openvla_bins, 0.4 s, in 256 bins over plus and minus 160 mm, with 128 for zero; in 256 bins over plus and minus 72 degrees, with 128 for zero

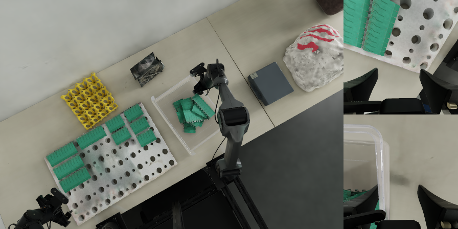R 165 -137 1118, -7 22 97, 79 -58 19, 72. L -472 395 931, 0 17 99, 78 62 -11, 82. Camera 1111, 0 -15 -99

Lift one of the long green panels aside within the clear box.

128 128 128 128 128 128 188 128 128 128 128 128 128 211
